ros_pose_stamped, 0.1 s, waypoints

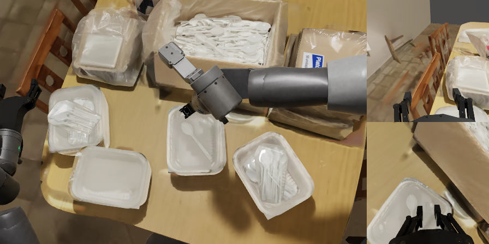R 443 -100 155, 34 11 -93, 37 -93 3, 20. L 593 285 237, 95 -16 -26, -16 -99 0, 72. Camera 141 -48 916, 33 -2 -94, -30 -95 -9
right_pose: {position: {x: 0.4426, y: -0.0998, z: 0.1555}, orientation: {x: -0.965, y: -0.188, z: -0.179, w: 0.021}}
right_gripper: {position: 0.0203}
left_pose: {position: {x: 0.5933, y: 0.2853, z: 0.2369}, orientation: {x: 0.790, y: -0.064, z: 0.607, w: 0.049}}
left_gripper: {position: 0.0724}

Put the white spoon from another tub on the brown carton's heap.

right_pose: {position: {x: 0.4080, y: -0.0829, z: 0.1339}, orientation: {x: -0.968, y: -0.176, z: -0.177, w: 0.024}}
right_gripper: {position: 0.0207}
left_pose: {position: {x: 0.5934, y: 0.2855, z: 0.2368}, orientation: {x: 0.791, y: -0.064, z: 0.607, w: 0.049}}
